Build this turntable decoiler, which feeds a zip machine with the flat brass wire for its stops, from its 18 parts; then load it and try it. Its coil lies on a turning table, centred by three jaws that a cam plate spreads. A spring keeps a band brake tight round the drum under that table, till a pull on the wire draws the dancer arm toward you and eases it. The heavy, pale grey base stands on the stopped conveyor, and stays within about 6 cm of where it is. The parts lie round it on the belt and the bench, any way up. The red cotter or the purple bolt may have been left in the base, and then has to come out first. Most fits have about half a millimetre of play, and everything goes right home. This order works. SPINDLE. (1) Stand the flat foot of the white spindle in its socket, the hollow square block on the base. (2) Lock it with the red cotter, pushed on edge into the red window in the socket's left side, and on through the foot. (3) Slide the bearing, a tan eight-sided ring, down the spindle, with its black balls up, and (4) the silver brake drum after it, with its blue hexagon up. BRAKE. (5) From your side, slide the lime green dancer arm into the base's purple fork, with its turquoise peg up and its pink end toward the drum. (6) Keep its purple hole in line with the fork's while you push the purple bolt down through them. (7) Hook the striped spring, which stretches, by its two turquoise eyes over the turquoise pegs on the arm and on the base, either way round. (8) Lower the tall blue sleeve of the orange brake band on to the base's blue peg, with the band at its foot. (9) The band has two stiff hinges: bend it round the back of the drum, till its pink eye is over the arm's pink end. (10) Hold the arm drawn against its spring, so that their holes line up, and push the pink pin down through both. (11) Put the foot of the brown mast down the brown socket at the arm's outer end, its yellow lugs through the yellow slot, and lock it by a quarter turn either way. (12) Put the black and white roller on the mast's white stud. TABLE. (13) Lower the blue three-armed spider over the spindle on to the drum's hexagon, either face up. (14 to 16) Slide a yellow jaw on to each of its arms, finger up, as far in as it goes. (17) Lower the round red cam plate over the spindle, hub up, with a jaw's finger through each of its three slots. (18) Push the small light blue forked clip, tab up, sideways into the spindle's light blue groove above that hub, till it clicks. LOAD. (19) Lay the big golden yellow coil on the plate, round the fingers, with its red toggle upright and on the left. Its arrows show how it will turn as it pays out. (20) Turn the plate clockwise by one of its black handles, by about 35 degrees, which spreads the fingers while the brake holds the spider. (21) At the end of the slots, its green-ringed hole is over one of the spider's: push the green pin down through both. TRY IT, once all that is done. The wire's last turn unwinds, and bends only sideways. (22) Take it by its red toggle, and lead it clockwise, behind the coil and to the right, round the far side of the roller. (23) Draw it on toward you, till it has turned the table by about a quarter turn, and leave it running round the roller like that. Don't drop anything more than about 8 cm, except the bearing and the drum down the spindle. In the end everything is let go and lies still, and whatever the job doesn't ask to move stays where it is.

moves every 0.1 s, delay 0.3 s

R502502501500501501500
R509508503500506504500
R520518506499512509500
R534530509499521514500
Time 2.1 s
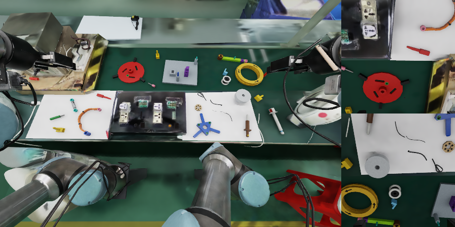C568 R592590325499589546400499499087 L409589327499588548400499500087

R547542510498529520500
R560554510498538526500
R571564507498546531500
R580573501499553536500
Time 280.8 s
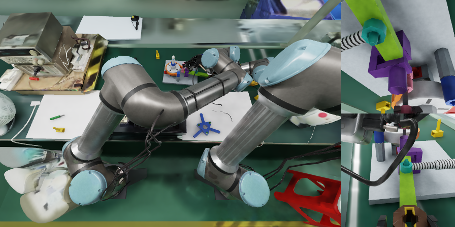C568 R566679389418555518521499598045 L522665401435564541446500416015

L500502500
L500503500
L500504500
L500506500
L499507500
L499508500
L499508499
L499508499
L499508499
L499508500
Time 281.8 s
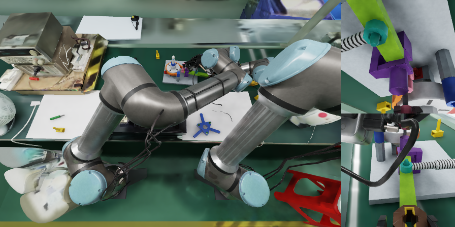C568 R566679389418555518521499598045 L522665401435564541446500416015

L499508500
L499508500
L499508500
L499508499
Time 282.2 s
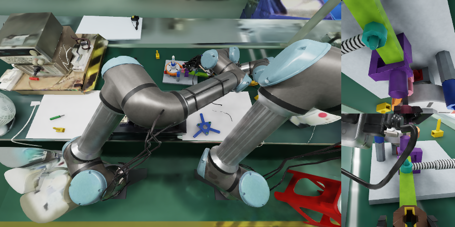C568 R566679389418555518521499598045 L522666401435564541446500416015

L499508499
L499508500
L500508500
L500507500
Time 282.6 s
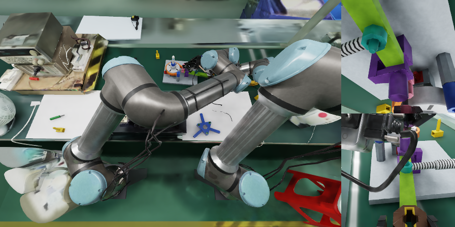C568 R566679389418555518521499598045 L522667401435564541446500416015

L500506500
L500505500
L500505500
L499504500
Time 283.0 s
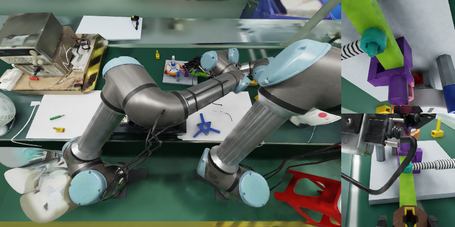C568 R566679389418555518521499598045 L522668401435564541446500416015

L499503500
L499501500
L499501500
L500500499
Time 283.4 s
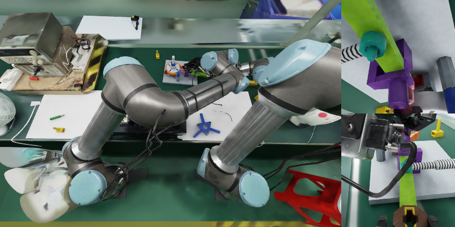C568 R566679389418555518521499598045 L522669401435564541446500416015

L500500499499500500514
L500500499499500500505
L500500499499500500505
L500500499499500500505
L500500499500500500505
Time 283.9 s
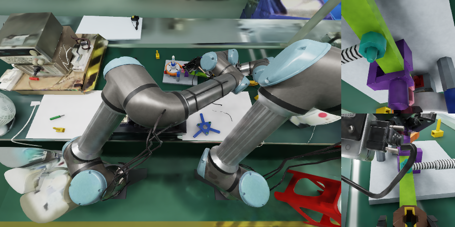C568 R566679389418555518521499598045 L522669401435564541446500416015

L501499500500500500495
hold
hold
hold
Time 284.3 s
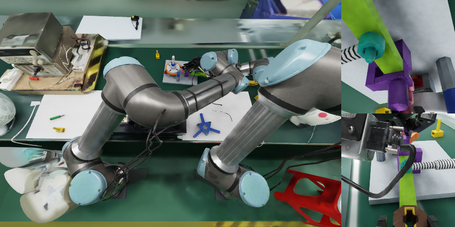C568 R566679389418555518521499598045 L522669401435564541446499416019

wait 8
R500500503500499500500 L501495497
R501500505500497500500 L502490494
R501500508500495500500 L503485491
R501500507500495500500 L503485491
R501500508500494500500 L503483490
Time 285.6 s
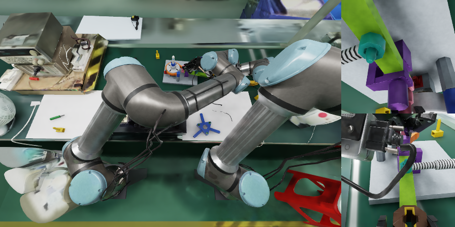C568 R566679390418555518521499598045 L522669401435564541446499416020

R501500509500493499500 L503482490
R501500509500494499500 L502484491
R501500510499492499500 L501487493
R502500512499491500500 L500491496
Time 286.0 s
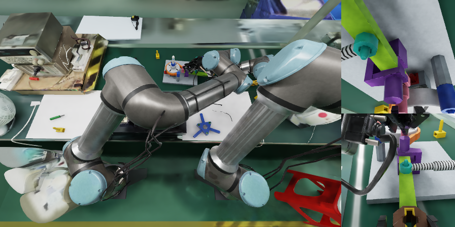C568 R567679391418555515517499599045 L523666399435564541446499416020

R502501513499490500500 L500494498
R502501514500490500500 L500495499
R502501515500489501500 L499496500
R502500515500489501500 L499497500
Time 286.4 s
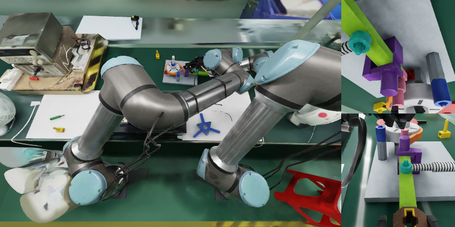C568 R567678394417555509511499599045 L523664397435564541446499416020

R505497512500491501500 L500498500
R507494508500494501500
R509492505500497500500
R510491502
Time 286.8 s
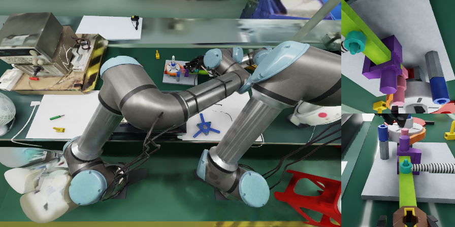C568 R567679397416555502502499600045 L523663397435564541446499416020

R510491501
R510491500
R510491500
R509490501
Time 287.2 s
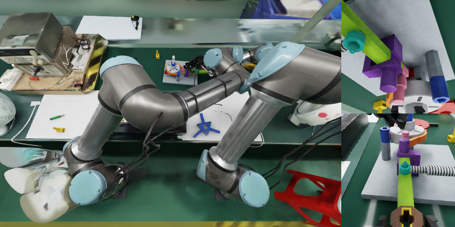C568 R569677399416555498498500600045 L523662397435564541446499416020

R508491501
R508491501
R507492501
R506493500
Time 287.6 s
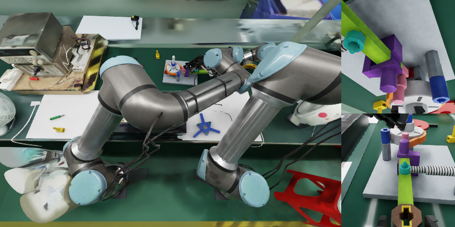C568 R571675399416555498498500600045 L523662397435564541446499416020

R506493500
R505494500
R505494500
R505494501
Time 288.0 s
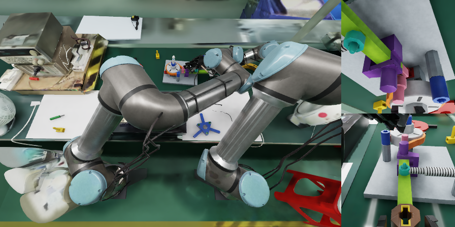C568 R572674399416555498498500600045 L523662397435564541446499416020

R505495501
R505495501
R504495500
R504495500
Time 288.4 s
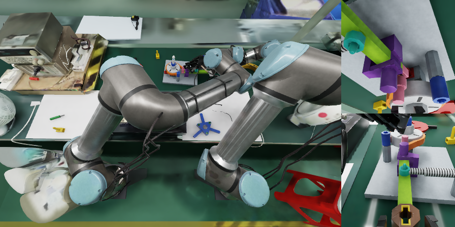C568 R573673399416555498498500600045 L523663397435564541446499416020

R504495500
R504495500
R504495501
R504495501
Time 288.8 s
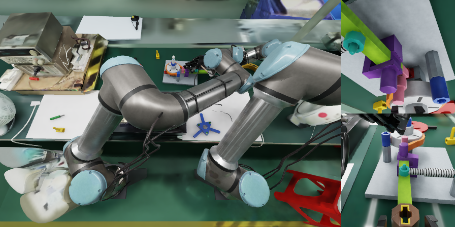C568 R574672399416555498498500600045 L523663397435564541446499416020

R504495501
R503496500
R503497500
R502497500
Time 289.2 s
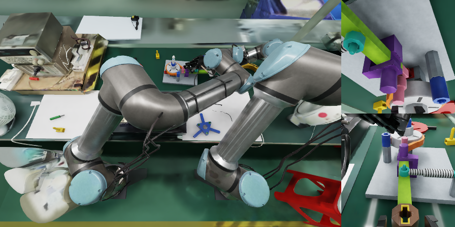C568 R575671399416555498498500600045 L523663397435564541446499416020

R502498500
R502498500
R501498500
R501499500
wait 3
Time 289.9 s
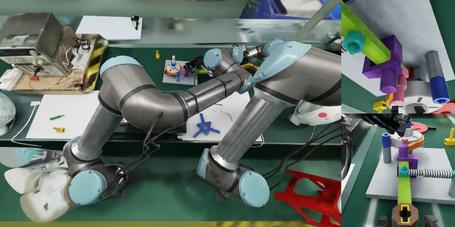C568 R575671399416555498498500600045 L523663397435564541446499416020

hold
L501493508
L502479524498498499500
L500465538497497499500
L497462541496497499500
L497470533497497499500
L497480521
L497489512
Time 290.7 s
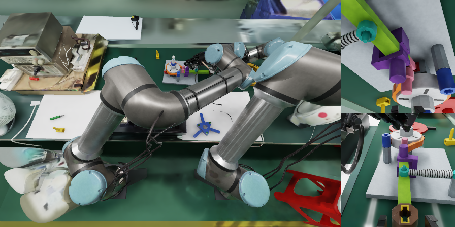C568 R575670399416555499498499600045 L524658401435565539447498415020

L498495506
L499498503
hold
hold
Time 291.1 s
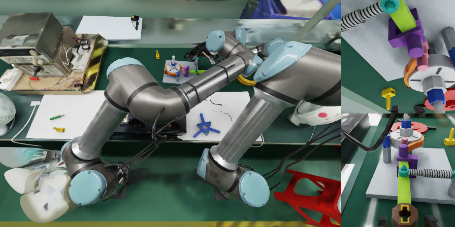C568 R575670399416555499498499600045 L523652407435566537449497414020

hold
hold
hold
hold
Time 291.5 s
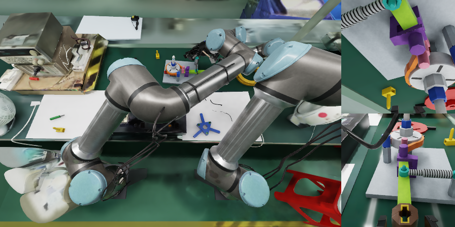C568 R575670399416555499498499600045 L523652408434566536449497414020

L497498498
L488493495
L474485490499499500500
L458474483498498499500
L440467474497497499500
L424463464496496498500
L409462454496495498500
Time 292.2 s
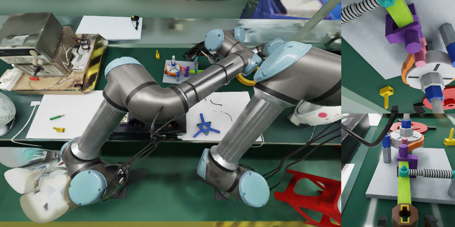C568 R575670399416555499498499600045 L521651407434566536449496414020

L397463444495495497500
L389468436495495497500
L413477448496496498500
L412483444496496498500
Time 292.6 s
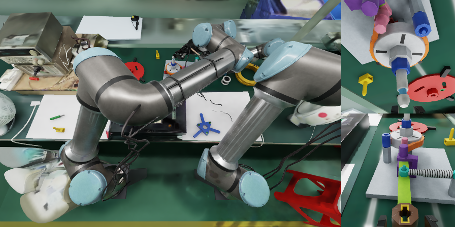C568 R575671399416555499498499600045 L504643399434568532452494413020

L413489441496496498500
L410494437496496498500
L413498437497496498500
L424501444497497498500
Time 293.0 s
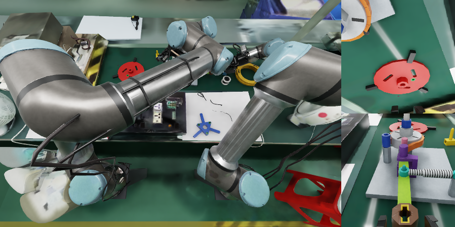C568 R575671399416555499498499600045 L481637385434570526455491411020

L442502456498498499500
L462502471
L478501483
L489500491
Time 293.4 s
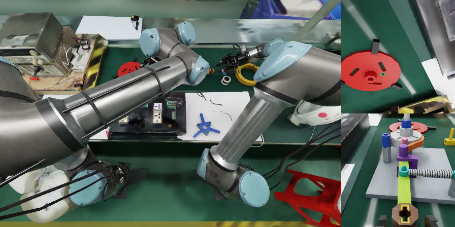C568 R575671399416555499498499600045 L460636371434572522458489410020

L495499496
L497499498
hold
hold
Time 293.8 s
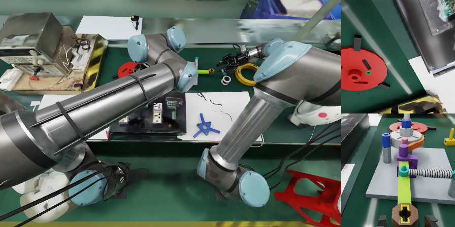C568 R575671399416555499498499600045 L454637365434572521458488410020

hold
hold
hold
L497501501499499499500
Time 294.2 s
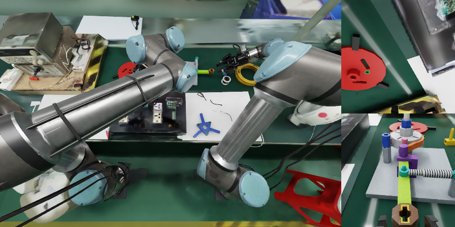C568 R575671399416555499498499600045 L453636365434572521458489410020

L485505501498497498500
L466510501495495497500
L444516500492492495500
L420523496489489492500
L399529491487486489500
L381534484486484486500
L404528485489487488500
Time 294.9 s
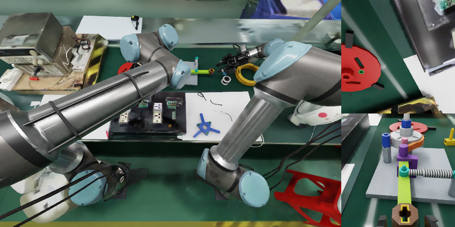C568 R575671399416555499498499600045 L446638365435575516462486409020

L395530477489486486500
L388533467490486483500
L374536455490484479500
L399529461493487483500
